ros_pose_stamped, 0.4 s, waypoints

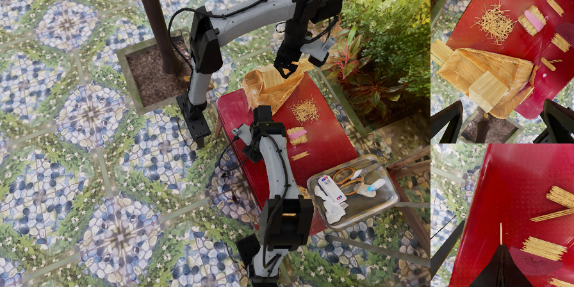R 158 63 52, -1 -1 -100, 92 40 -1, 0. L 340 254 251, 15 -19 -97, -77 -64 1, 88. Camera -49 -45 876, 10 23 -97, 92 -39 0
right_pose: {position: {x: 0.1576, y: 0.0632, z: 0.0519}, orientation: {x: 0.548, y: 0.836, z: -0.008, w: 0.001}}
right_gripper: {position: 0.0001}
left_pose: {position: {x: 0.3403, y: 0.2537, z: 0.2512}, orientation: {x: 0.899, y: -0.419, z: 0.110, w: 0.055}}
left_gripper: {position: 0.0881}

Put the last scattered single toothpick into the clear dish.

right_pose: {position: {x: 0.1721, y: 0.0001, z: 0.0584}, orientation: {x: 0.711, y: 0.703, z: -0.011, w: -0.001}}
right_gripper: {position: 0.0000}
left_pose: {position: {x: 0.3401, y: 0.2536, z: 0.2510}, orientation: {x: 0.899, y: -0.419, z: 0.110, w: 0.056}}
left_gripper: {position: 0.0888}
